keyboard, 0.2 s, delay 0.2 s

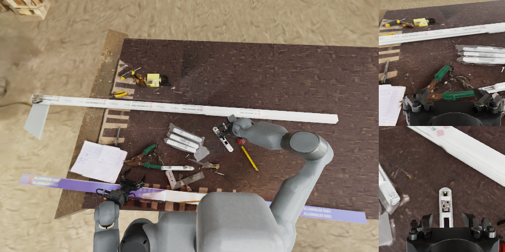R 221 1224 507, -19 94 29, 84 1 55, 62. L -259 1135 241, 25 59 77, 95 -1 -30, 89. Camera 1277, 1 91 41, 100 -1 0

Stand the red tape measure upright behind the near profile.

R> d2 r10 s1
